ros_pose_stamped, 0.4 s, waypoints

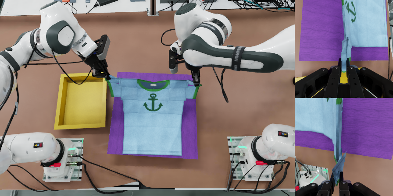R 286 -189 286, -33 -25 -91, 95 -7 -32, 12. L 322 224 300, -31 -36 -88, -95 5 31, 12. Camera -42 23 1043, 32 2 -95, -1 -100 -3
right_pose: {position: {x: 0.2857, y: -0.1889, z: 0.2863}, orientation: {x: -0.702, y: -0.680, z: 0.209, w: 0.024}}
right_gripper: {position: 0.0123}
left_pose: {position: {x: 0.3219, y: 0.2240, z: 0.2997}, orientation: {x: 0.688, y: -0.683, z: 0.017, w: 0.244}}
left_gripper: {position: 0.0118}

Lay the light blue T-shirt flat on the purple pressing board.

right_pose: {position: {x: 0.3313, y: -0.1880, z: 0.2206}, orientation: {x: -0.692, y: -0.684, z: 0.226, w: 0.047}}
right_gripper: {position: 0.0000}
left_pose: {position: {x: 0.3648, y: 0.2065, z: 0.2348}, orientation: {x: 0.684, y: -0.679, z: -0.009, w: 0.266}}
left_gripper: {position: 0.0000}
